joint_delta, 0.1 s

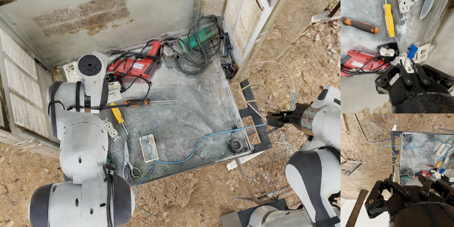R joints -4 -63 -7 -161 -2 126 -12, 345 -358 394, 45 1 -89, -3 100 0, 88. L joints -27 33 19 -104 3 149 -24, 704 218 125, 25 16 -95, -14 98 13, 31. Camera 178 42 1255, 28 -8 -96, -27 -96 0

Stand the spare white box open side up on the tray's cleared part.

L545590490645495457540501
